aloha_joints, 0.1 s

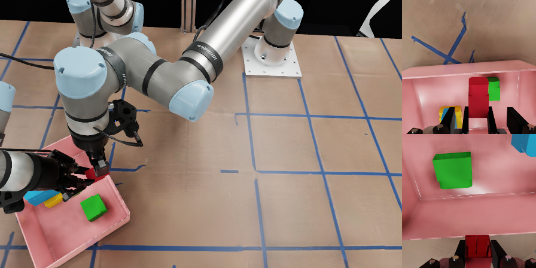R joints 79 -59 75 -86 -68 45, 635 -257 157, -26 43 -86, -86 -50 1, 31. L joints -124 -136 -48 -75 85 -155, 616 -226 207, 10 -18 -98, 86 51 0, 60. Camera 877 -5 825, -49 7 -87, 1 100 7
[-2.163, -2.366, -0.842, -1.311, 1.485, -2.701, 0.68, 1.382, -1.022, 1.315, -1.504, -1.188, 0.782, 0.35]

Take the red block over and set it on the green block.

[-2.162, -2.370, -0.884, -1.267, 1.484, -2.700, 0.69, 1.382, -1.023, 1.315, -1.504, -1.188, 0.782, 0.00]
